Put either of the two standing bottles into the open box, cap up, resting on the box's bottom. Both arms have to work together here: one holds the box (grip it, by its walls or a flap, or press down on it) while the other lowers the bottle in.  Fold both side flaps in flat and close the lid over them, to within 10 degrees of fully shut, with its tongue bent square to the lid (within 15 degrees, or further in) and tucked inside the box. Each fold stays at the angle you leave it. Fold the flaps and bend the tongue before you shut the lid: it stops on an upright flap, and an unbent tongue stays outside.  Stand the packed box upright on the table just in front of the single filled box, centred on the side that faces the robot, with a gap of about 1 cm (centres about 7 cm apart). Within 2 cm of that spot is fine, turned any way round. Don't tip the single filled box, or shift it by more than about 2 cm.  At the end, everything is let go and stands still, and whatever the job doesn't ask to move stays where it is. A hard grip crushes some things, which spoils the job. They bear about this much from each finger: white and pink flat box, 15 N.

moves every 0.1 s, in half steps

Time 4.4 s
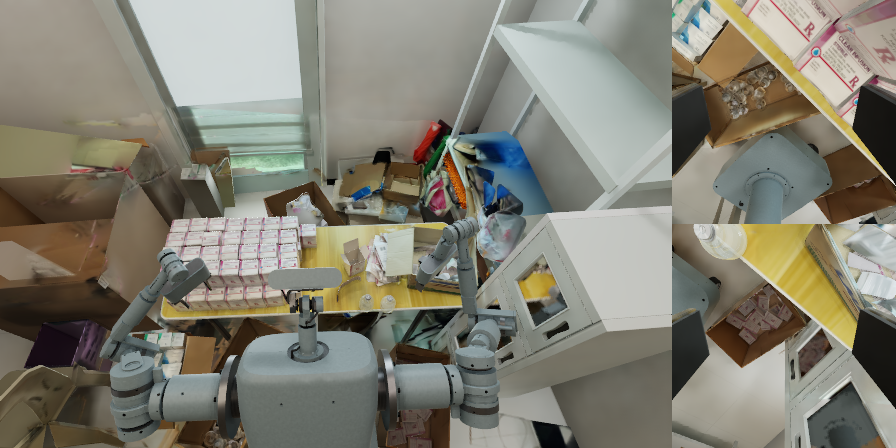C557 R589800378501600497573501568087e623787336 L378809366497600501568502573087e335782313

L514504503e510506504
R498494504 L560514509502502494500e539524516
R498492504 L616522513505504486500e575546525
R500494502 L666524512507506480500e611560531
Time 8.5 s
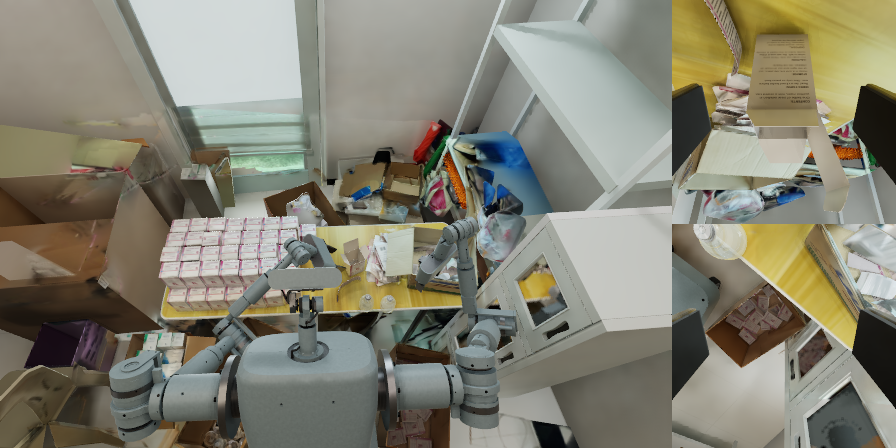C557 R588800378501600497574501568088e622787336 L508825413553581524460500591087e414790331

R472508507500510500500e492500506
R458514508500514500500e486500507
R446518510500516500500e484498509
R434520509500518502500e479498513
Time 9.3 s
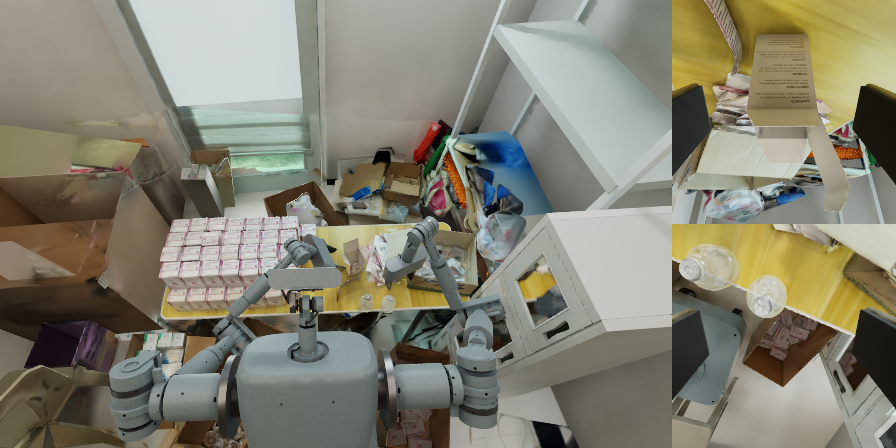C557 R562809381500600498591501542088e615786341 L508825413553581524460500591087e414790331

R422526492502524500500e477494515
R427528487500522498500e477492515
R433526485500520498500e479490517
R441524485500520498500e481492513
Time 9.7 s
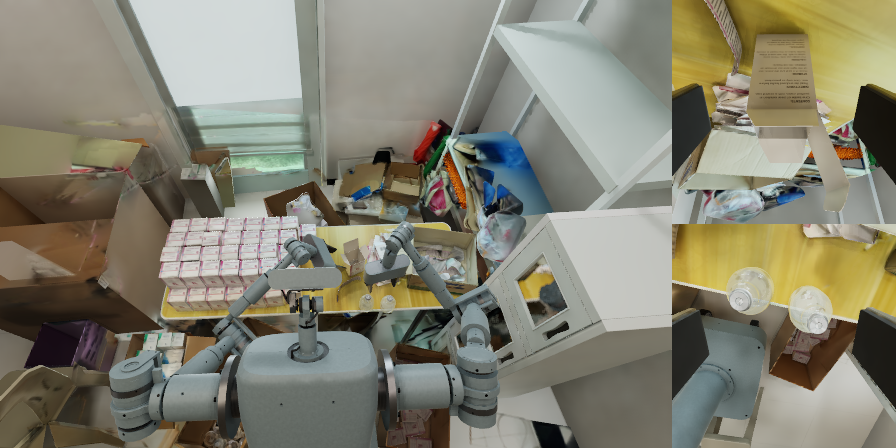C557 R547815378500600499597500525088e610784344 L508825413553581524460500591087e414790331

R449522484500518498500e483492511
R459518486502514500500e488494509
R472514489502508500500e492496506
R484508493500504498500e494496504
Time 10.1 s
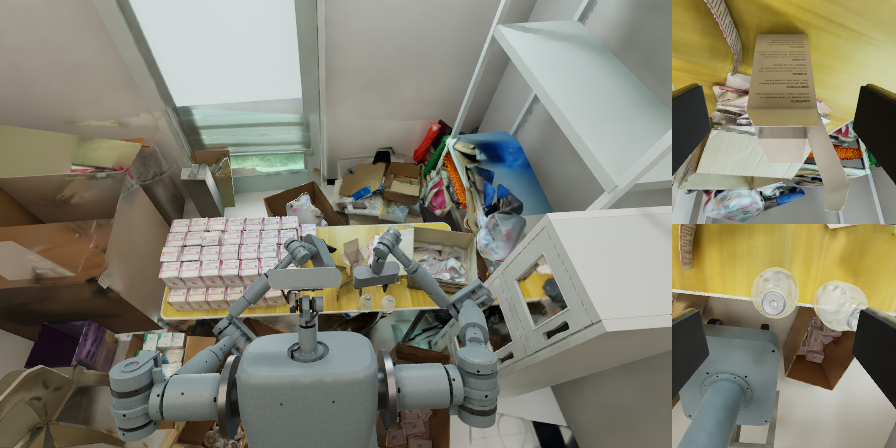C557 R539818376501600500599499516088e608783346 L508825413553581524460500591087e414790331

R494502498e496498504
hold
hold
hold
hold
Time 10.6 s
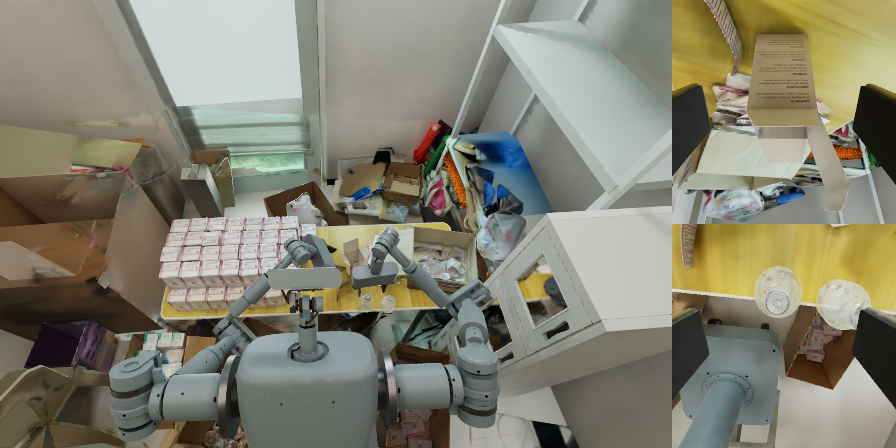C557 R539818375501600500599499516088e607783346 L508825413553581524460500591087e414790331

R500504500500508500460 L504504500500500498492
R500508500500516500460 L506508502500500498492
R498514500500526500475 L508514502
R498518500500532500494 L512518505
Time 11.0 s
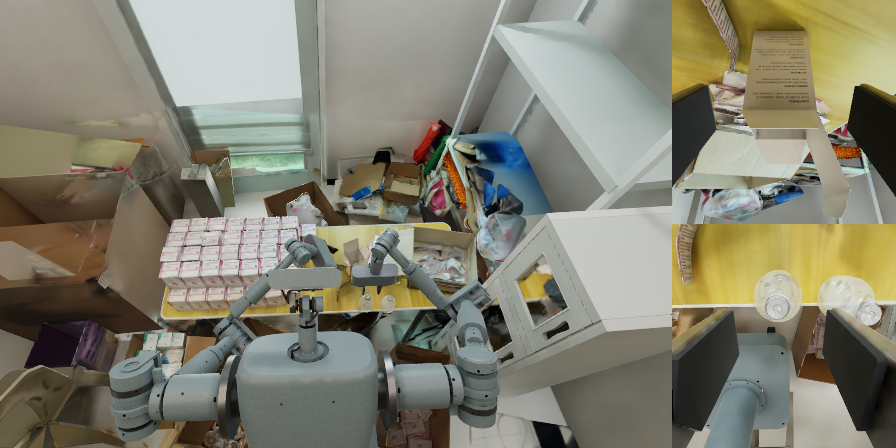C557 R539820376501600501600499501050e606785345 L510827414554581524459500591081e415790330

R498518500500530502500 L514522505e520498495
R498516500500528502500 L516524505e522498493
R498512498498520500500 L514518503
R498510498498518500500 L512518505
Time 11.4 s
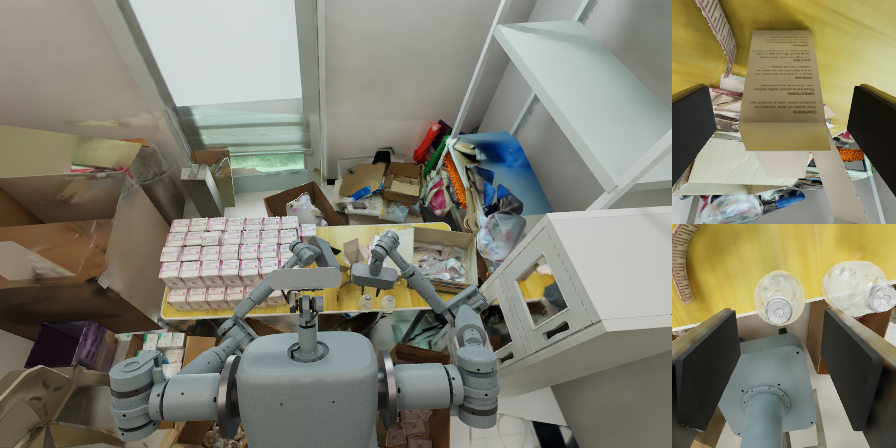C557 R538822376500600500598500483048e605788342 L513831415554581524459500591081e418790329

R498512500500522500500 L514522507
R500514500500522500500 L514524505
R500512500500522500500e500506494 L516522505
R498512500500524500500e500506494 L516522505
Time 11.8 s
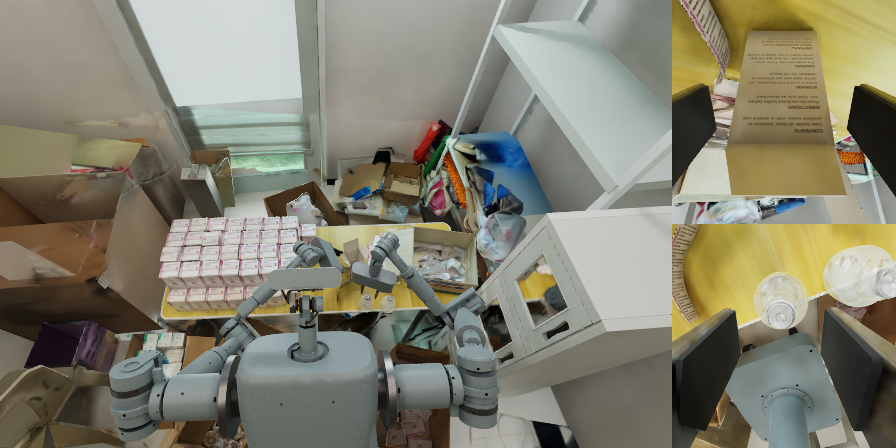C557 R538825376500600500594500466048e604790340 L515836416554581524459500591081e420789330

R500512500500522500500 L514520505
R500508498500512500500 L508512502
R498508498500512500500 L508510502
R498510500500518500500 L510514504
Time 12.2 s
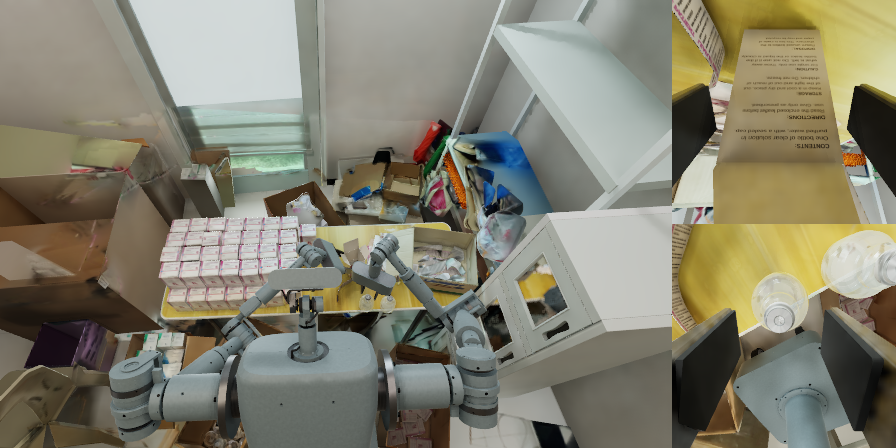C557 R538827376501600500589500454048e603792338 L517839417554581524459500591081e422788330

R498510500500518500500 L510516504
R500508500500514500500 L508512502
R500510500500516500500 L508510502e498492510
R500514500500518500500 L508510502e495490512
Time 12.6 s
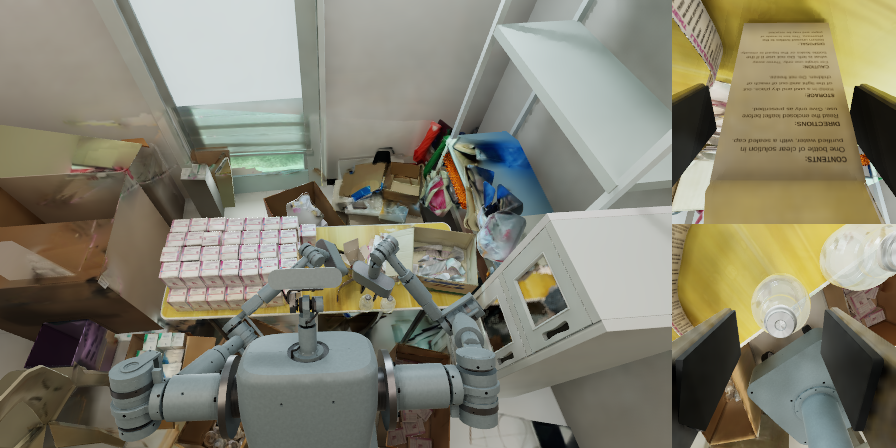C557 R538829376501600501583500445048e602793337 L520841417554581524460500592081e423787331

R498514498498516500500 L504510504
R498510498498512500500 L504508502
R498508500500506500500 L504504500
R500508500e510498500
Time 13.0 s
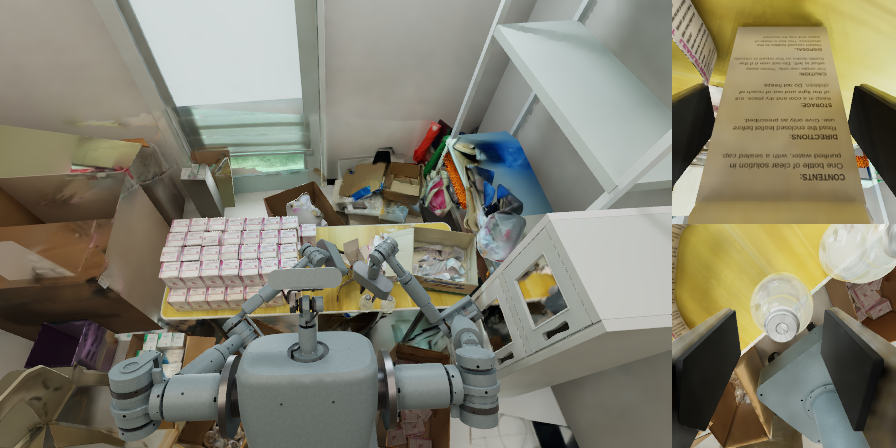C557 R538831376501600500578500437048e601795335 L520843418554581524459500591081e423786332

R500510500e512496501 L500502500
R502510500
R500508500 L500502500
R500506500
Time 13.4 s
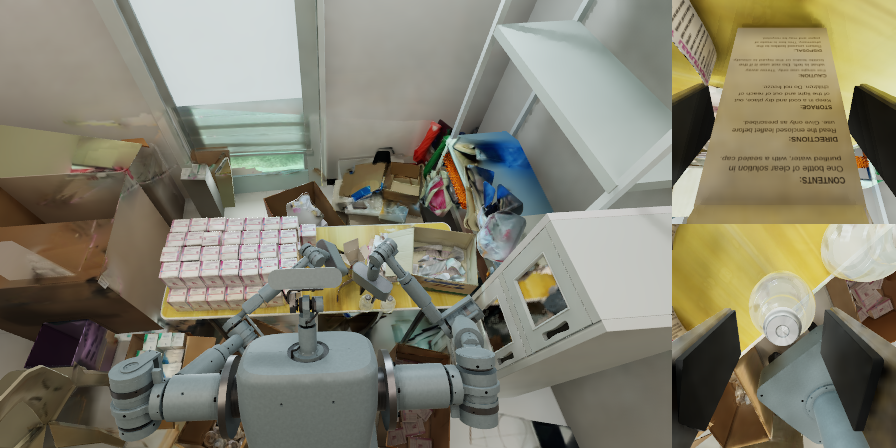C557 R537833376501600500578500437048e602795335 L520843418554581524459500591081e423786332

R502506500 L502502502
R502504500 Le494494510
R500504500 Le492496510
R500506500
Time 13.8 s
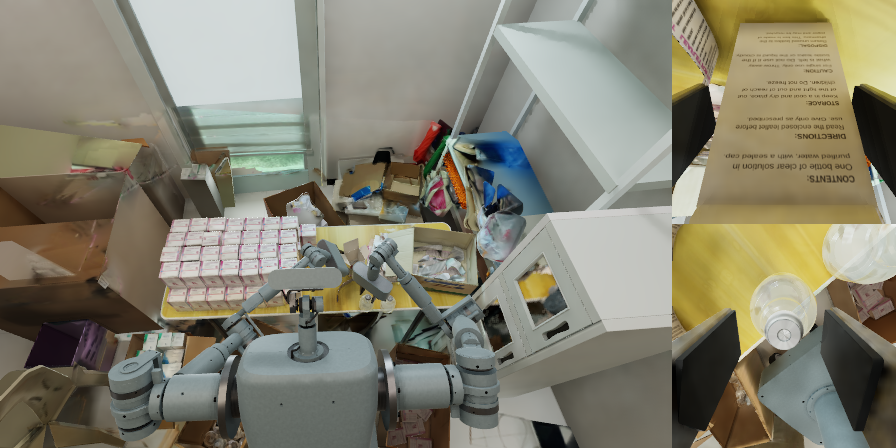C557 R537834377500600500578500437048e602795335 L521843418554581524460500592081e422786333

R500506500 L500502500
R500506498
R500504498
R500504500
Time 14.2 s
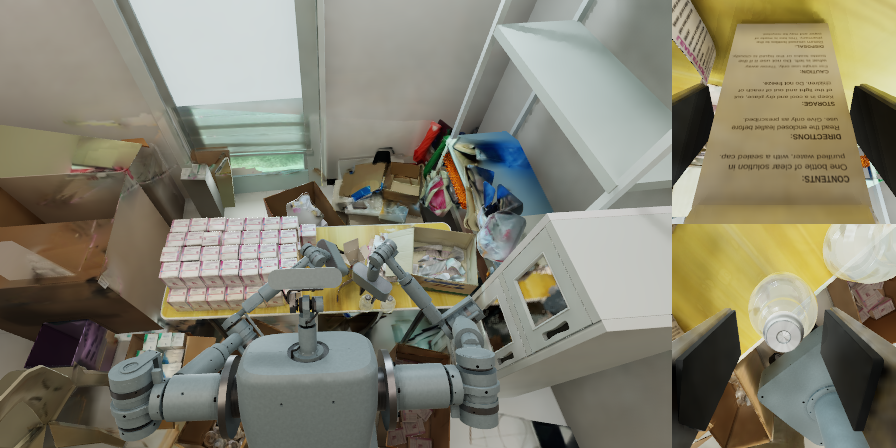C557 R537835376500600500578500437048e602795334 L521843418554581524460500591081e422786333

R500506500
R500506500 L502502500
R500504500
R500502500
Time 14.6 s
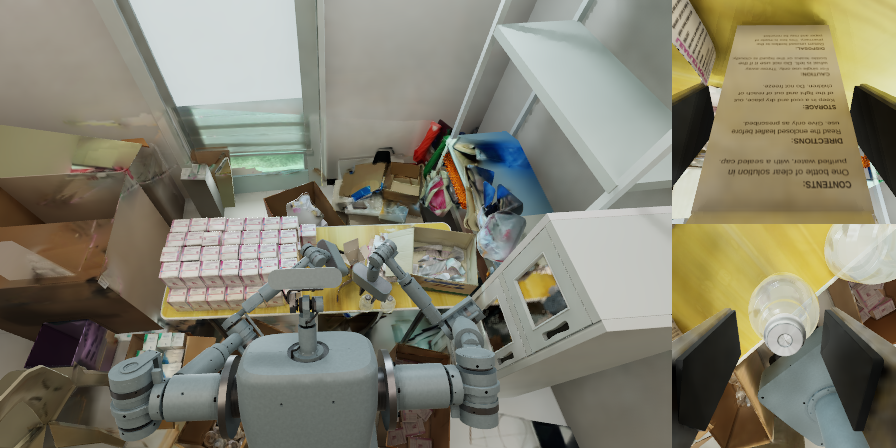C557 R537836376500600500578500437048e603795334 L521844418554581524460500591081e422786333

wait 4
R500502500500500500495 L500500500500500500495
R500502500500500500495 L500500500500500500495
R500500500500500500495 L500500500500500500495
R500500500500500500495 L500500500500500500495
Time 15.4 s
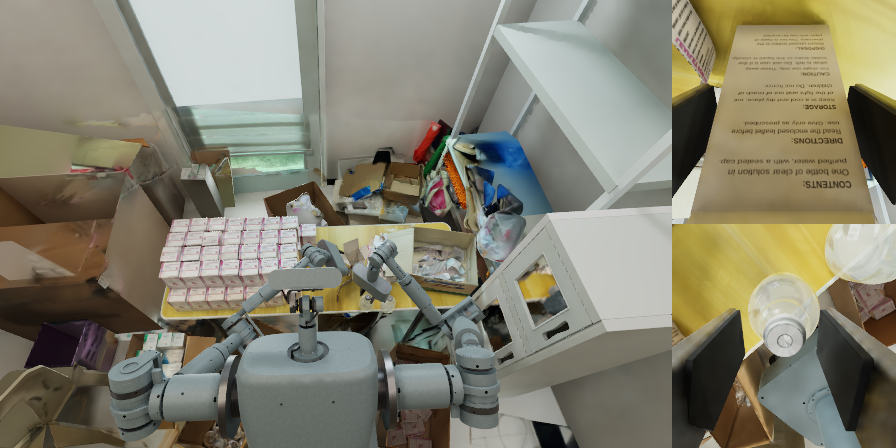C557 R537836376500600500578500437042e603795334 L521844418554581524460500591074e422786333

R500500500500500500495 L500500500500500500495
R500500500500500500495 L500500500500500500495
R500500500500500500495 L500500500500500500495
R500500500500500500495 L500500500500500500495
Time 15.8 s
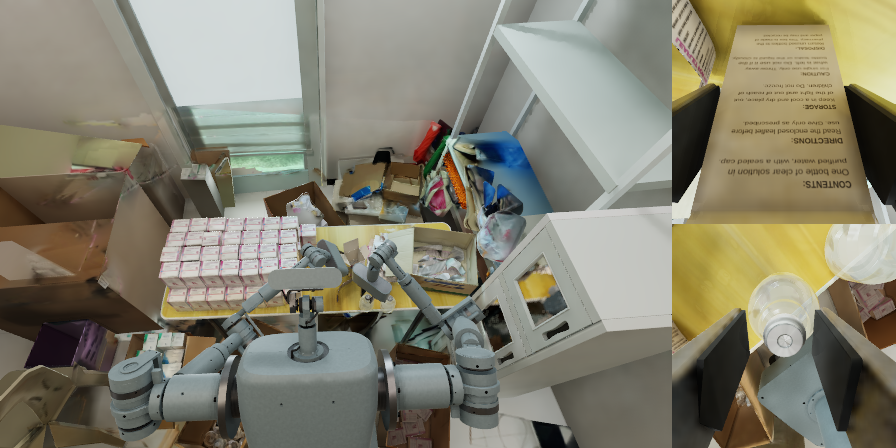C557 R537836376500600500578500437036e603795334 L521844418554581524460500591068e422786333

R500500500500500500495 L500500500500500500495
R500500500500500500495
R500500500500500500495
R500500500500500500495
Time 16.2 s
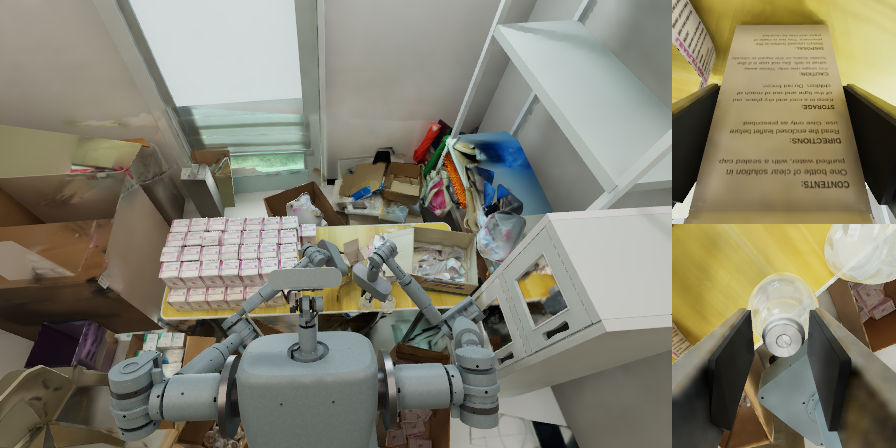C557 R537836376501600500578500437031e603795334 L521844418554581524460500591065e422786333

R500500500500500500495
R500500500500500500495
R500500500500500500495
R500500500500500500495
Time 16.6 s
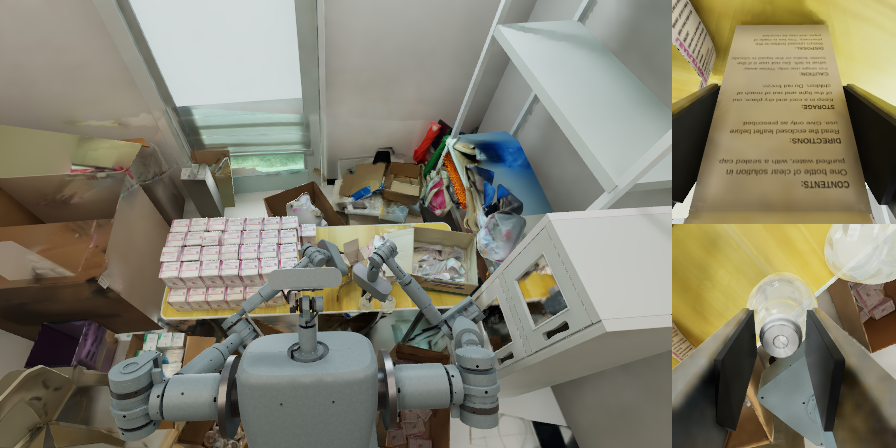C557 R537836376501600500578500437028e603795334 L521844418554581524460500591065e422786333

R500500500500500500495
R500500500500500500508
hold
hold
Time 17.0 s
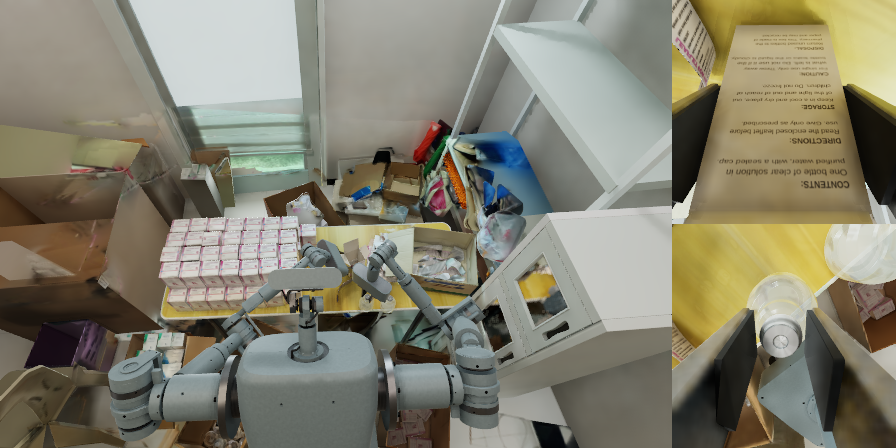C557 R537836376501600500578500437028e602795334 L521844418554581524460500591065e422786333

hold
R500478500500500500505
R500456500
R500426500502514502500
R500404502502528502500
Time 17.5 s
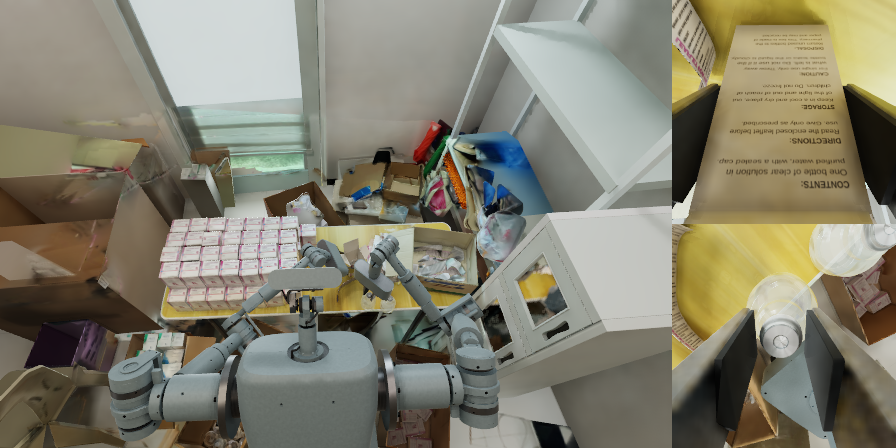C557 R539825375501600499573499431028e600793337 L521844418554581524460500591065e422786333

R496398506502530502500
R494398510502530500500
R493422516500532500500
R491446524500532502500
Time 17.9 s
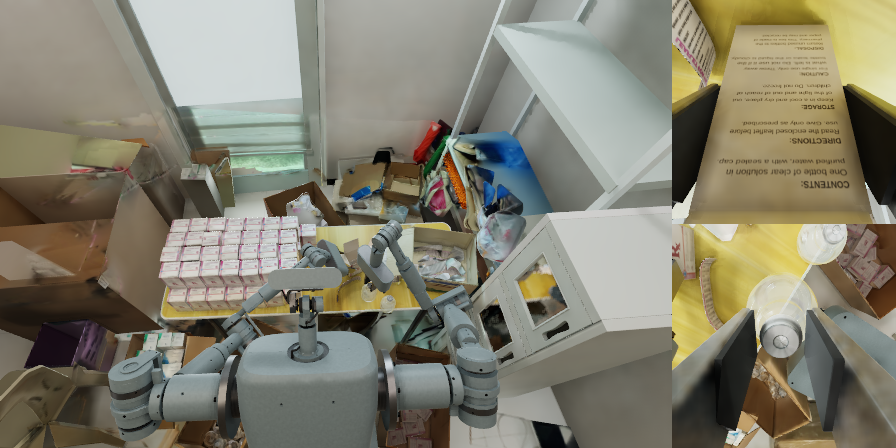C557 R538807377501600499555499416028e591788345 L521844418554581524460500591065e422786333

R493458524502530502500
R493462524502530500500
R495478514500518500500
R496492504
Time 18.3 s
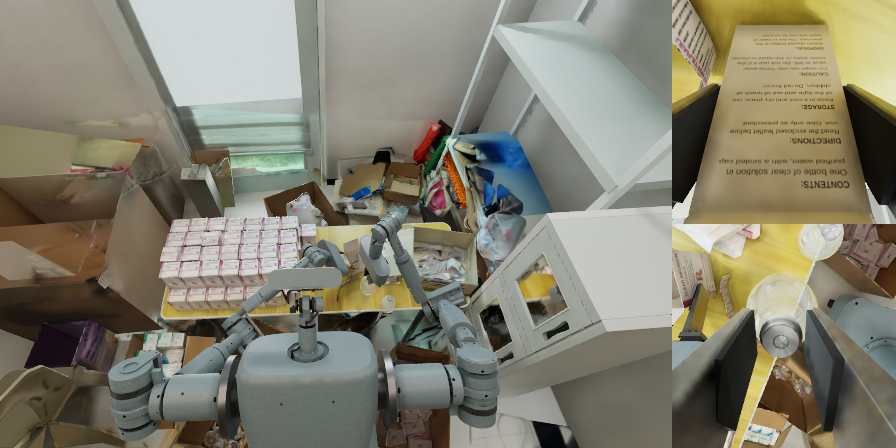C557 R537801381501600500540500408028e585786348 L521844418554581524460500591065e422786333

hold
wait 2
R495500512e496498502
R484500539500502502500e485488511
R473498571500504504500e473478521
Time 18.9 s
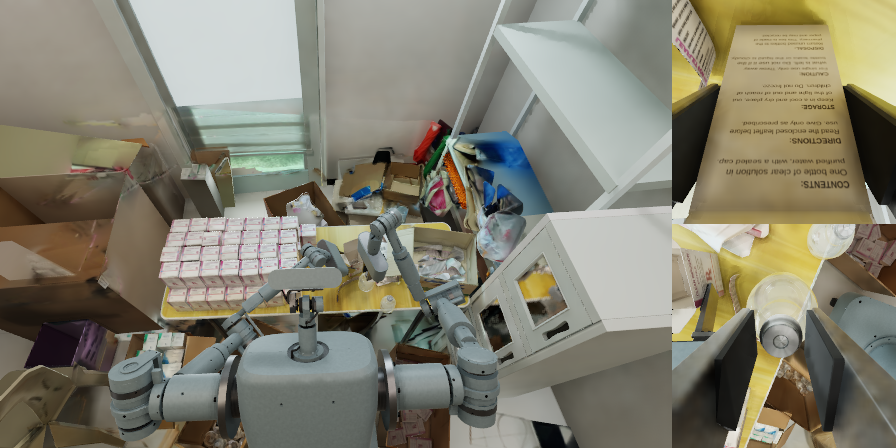C557 R535801385500600500539500408028e584785349 L521844418554581524460500591065e422786333

R468498595e461468528
R465498607e452460532
R469502607e451456530
R474506597e453456526
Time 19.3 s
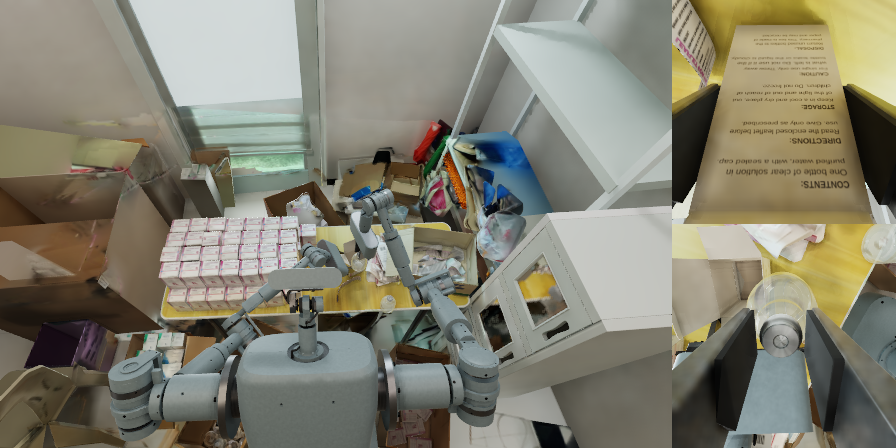C557 R529802407499600500538500408028e575777355 L521844418554581524460500591065e422786333

R478508579500498498500e457458522
R483508557500496496500e465466516
R491506532e477478511
R495500512e492490504
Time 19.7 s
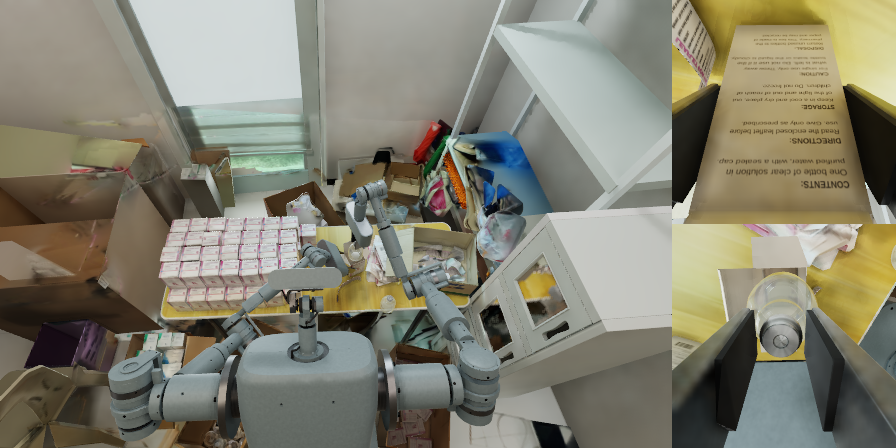C557 R525804420501600500540500408028e568770359 L521844418554581524460500591065e422786333

hold
hold
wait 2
R502508500
R502514500
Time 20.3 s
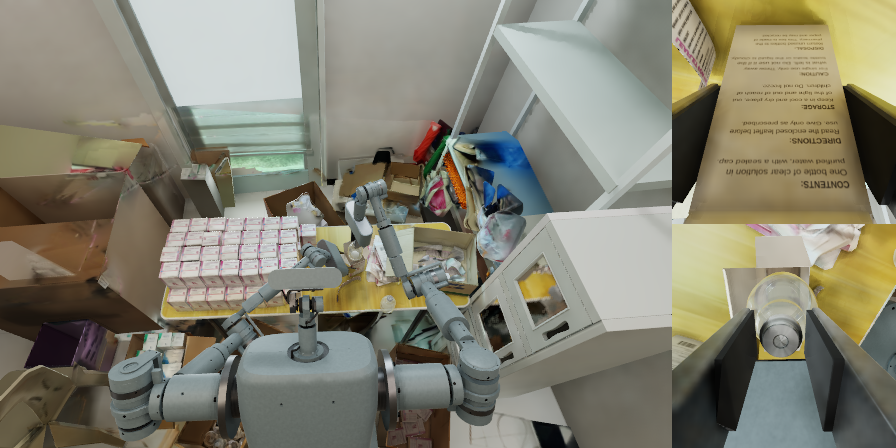C557 R525804421501600501540500408028e568770359 L521844418554581524460500591065e422786333

R500522500
R500528500
R500530498
R500528498
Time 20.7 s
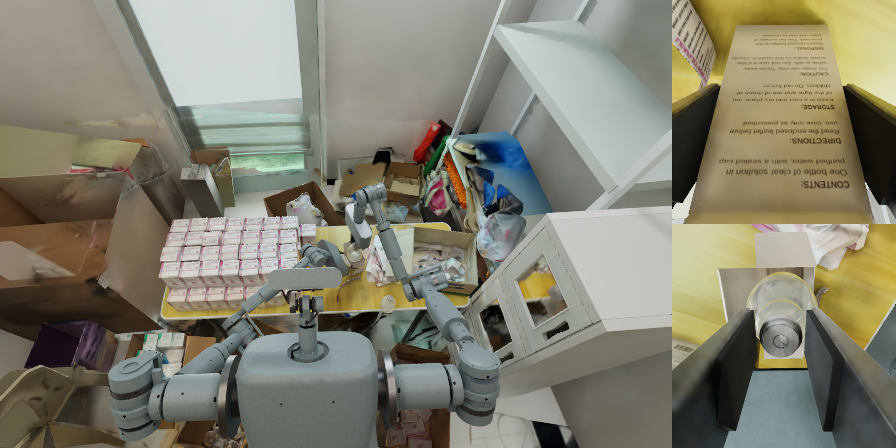C557 R525809421500600501540501408028e568772357 L521844418554581524459500591065e422786333

R500528498
R502530498
R502528498
R500526500
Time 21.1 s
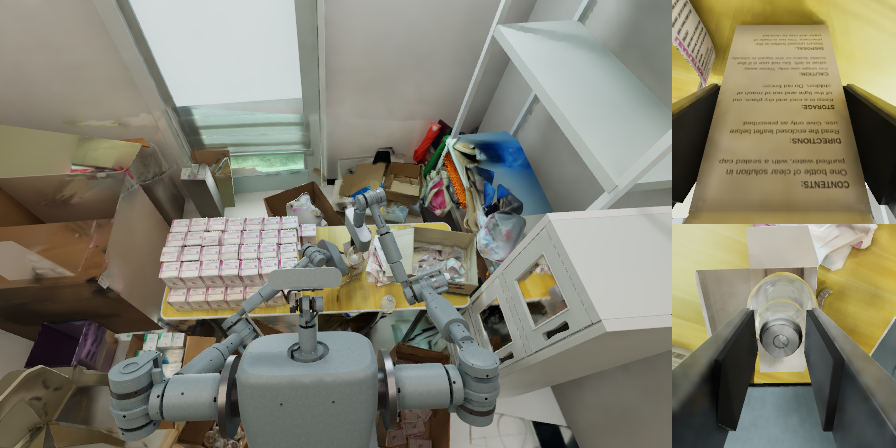C557 R525815421500600501540501408028e569775356 L521844418554581524459500591065e422786333

R500528500
R500528498
R500528498
R500528500
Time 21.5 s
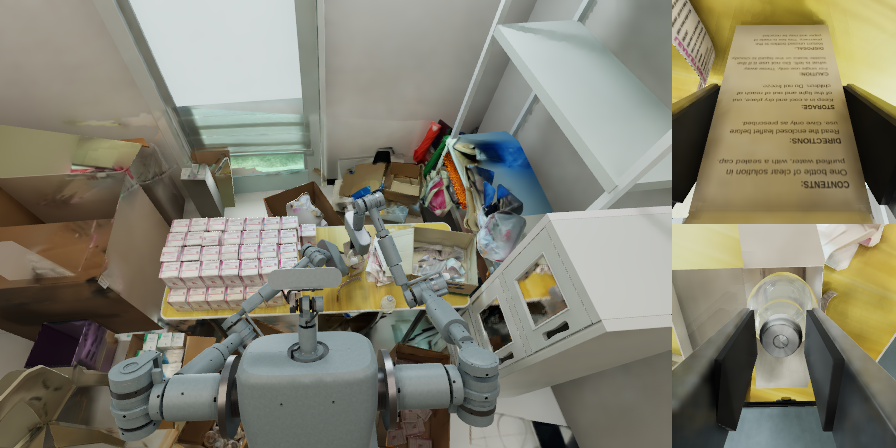C557 R525821421500600501540501408028e569777354 L521844419554581524459500591065e422786333

R500528500
R500526498
R500516498
R500514500
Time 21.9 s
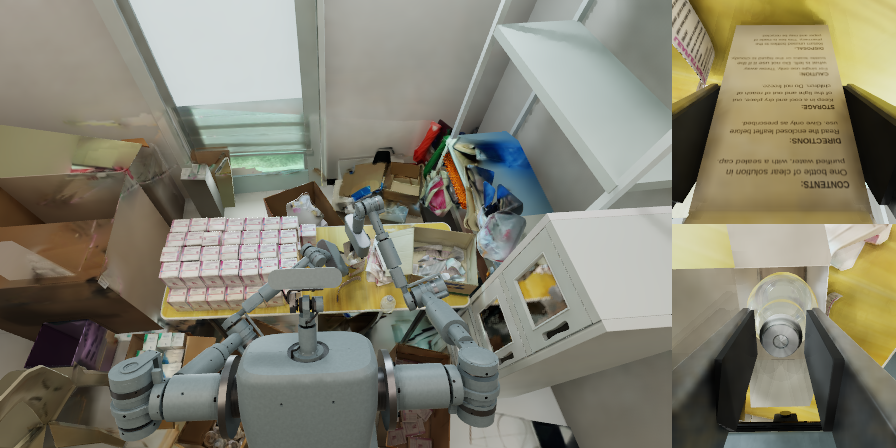C557 R525825421500600501540500408028e570779353 L521844419554581524459500591065e422786333

R500516500
R500518498
R500516500
R502514500
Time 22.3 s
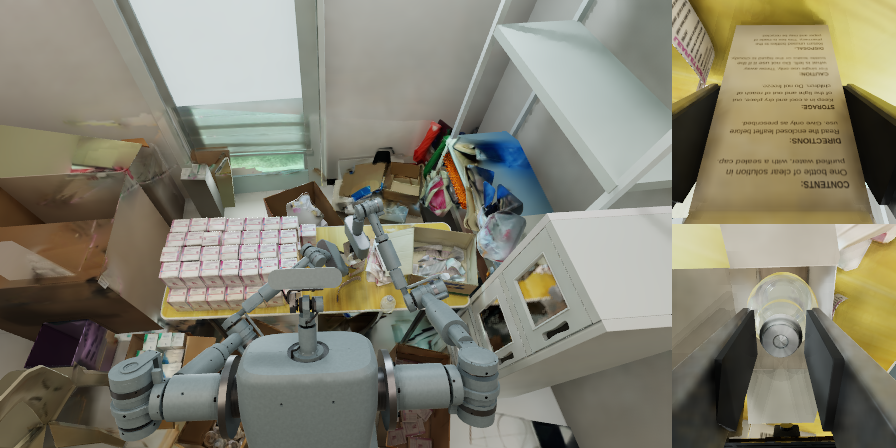C557 R525828421500600501540501408028e570780352 L521844419554581524459500591065e422786333

R500512500
R500512498
R500510498
R500508500
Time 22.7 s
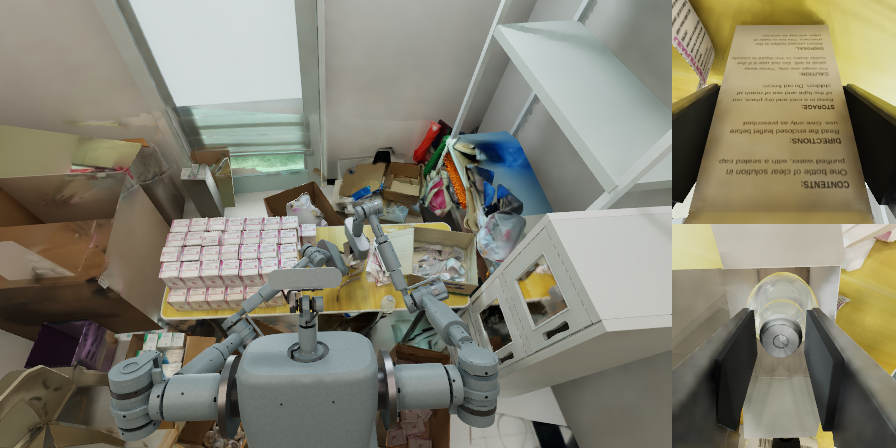C557 R525831421500600501540501408028e570781351 L521844419554581524459500591065e422786333

R500508500
R500508500
R500508500
R500506500
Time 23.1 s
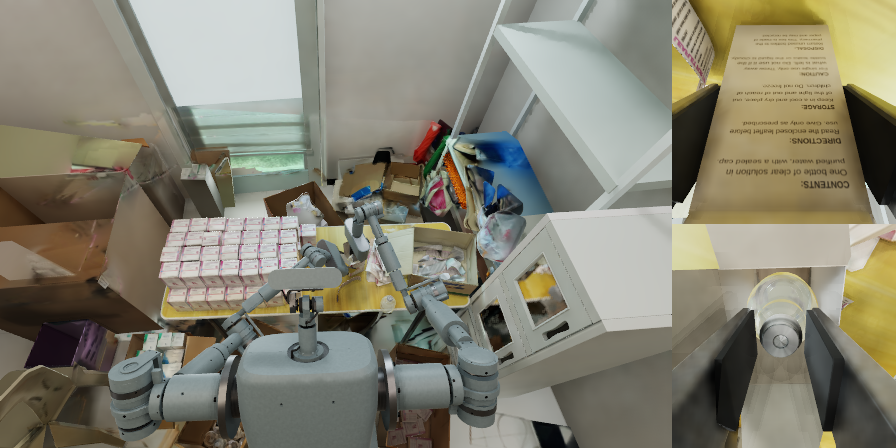C557 R525832421500600501540500408028e570781351 L521844419554581524459500591065e422786333

R500506500
R500504500
R500504498
R500506500
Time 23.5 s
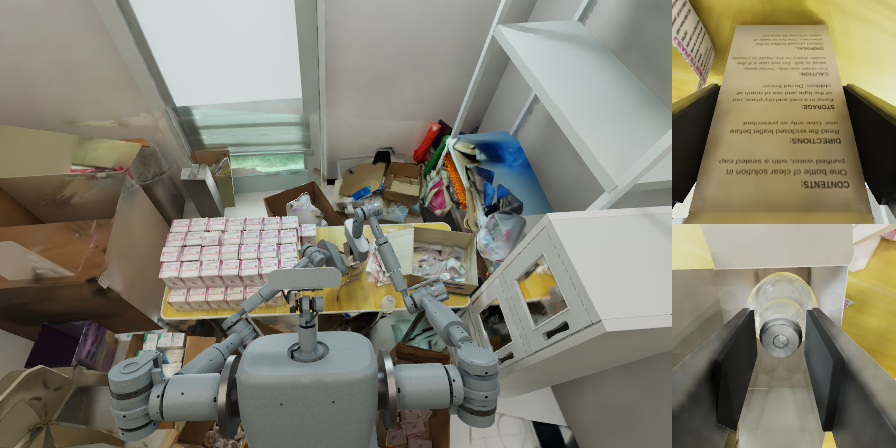C557 R525833421500600501540500408028e570782350 L521844419554581524459500591065e422786333

R500506500
R500504500
R500504500
R500504500
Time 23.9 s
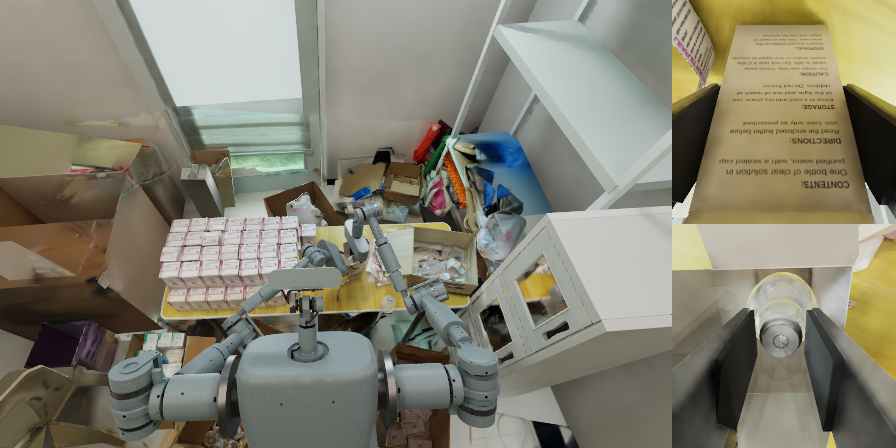C557 R525834421500600501540500408028e570782350 L521844419554581524459500591065e422786333

R500506500
R500506500
hold
hold
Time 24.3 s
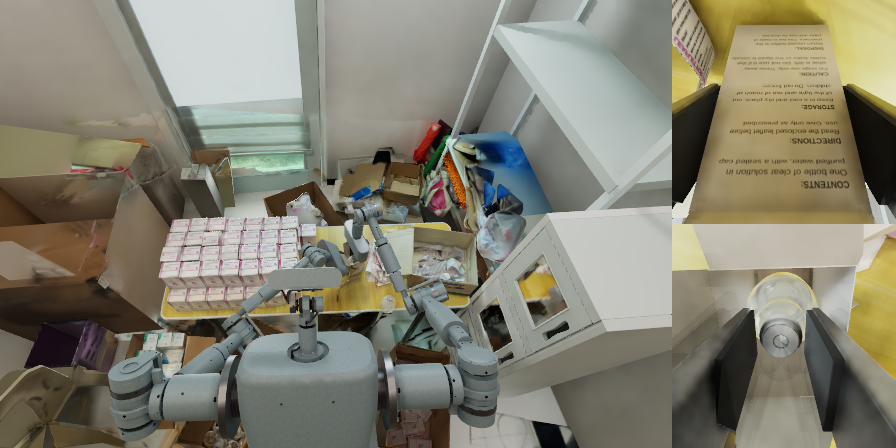C557 R525835421500600501540500408028e570782350 L521844419554581524459500591065e422786333

hold
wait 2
R500500500500498500514
R500500500498498500510
hold
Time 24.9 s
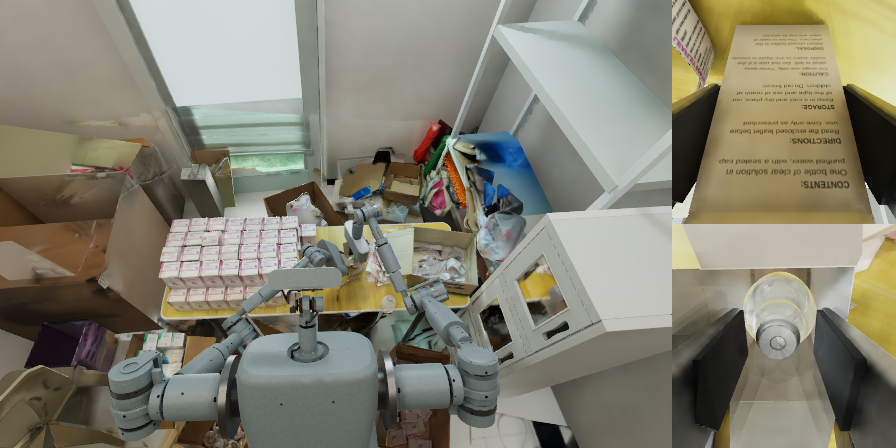C557 R525836420501600500540499409039e570782350 L521844419554581524459500591065e422786333

hold
hold
hold
R500486500
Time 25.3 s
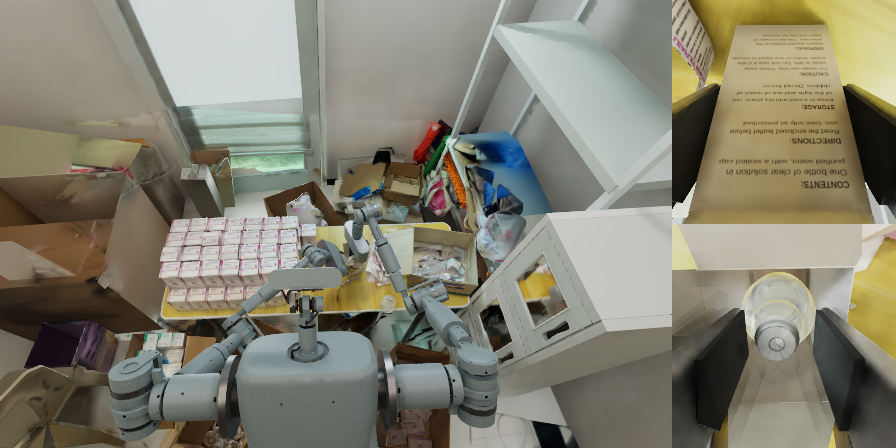C557 R525836420501600499540499409039e570782350 L521844419554581524459500591065e422786333

R500472500
R514464507
R525462513
R545450524
